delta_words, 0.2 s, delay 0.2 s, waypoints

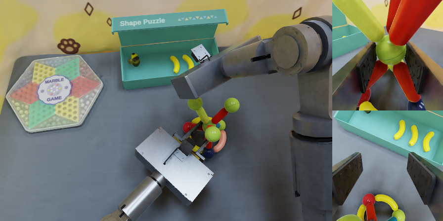R 59 487 318, -28 85 45, 84 -1 54, 52. L 99 561 204, 66 19 72, 74 1 -68, 33. Camera 647, -1 91 41, 100 1 0

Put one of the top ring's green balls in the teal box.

R right 14 up 46 near 62 tipnear 2 ccw 9 tipright 1 close 1 L left 5 down 2 away 1 ccw 1 close 7
